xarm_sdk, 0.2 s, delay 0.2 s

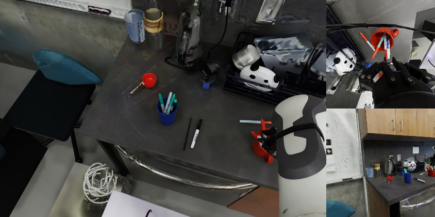R 391 -217 141, 26 36 -89, -94 29 -16, 28. Camera 14 -17 836, 47 17 -86, 31 -95 -2
arm.set_servo_cartesian([391.0, -217.5, 140.6, -170.0, 24.7, -102.7])
arm.set_gripper_position(269)

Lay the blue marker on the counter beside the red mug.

arm.set_servo_cartesian([395.1, -210.2, 121.0, -169.2, 24.4, -102.7])
